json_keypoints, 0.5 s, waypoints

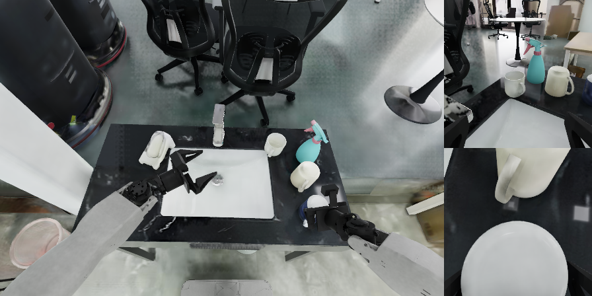R 382 -288 68, 57 8 -82, 16 -99 1, 86. L 483 94 207, 51 -86 -5, -86 -51 0, 88. Base. Head 0 58. Camera 158 59 814, 53 -2 -85, 0 -100 2
{"right": {"points": [313.9, -298.0, 166.0, 373.5, -236.1, 66.9, 390.6, -340.4, 68.5]}, "left": {"points": [421.6, 197.0, 212.5, 436.3, 66.4, 206.9, 529.4, 121.7, 206.7]}, "base": [0.0, 0.0, 0.000], "head": [0.000, 1.019]}

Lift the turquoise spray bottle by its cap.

{"right": {"points": [311.8, -295.4, 166.4, 371.1, -231.5, 67.3, 388.9, -339.8, 68.9]}, "left": {"points": [422.1, 197.0, 213.2, 436.1, 66.0, 207.8, 530.3, 122.0, 206.5]}}
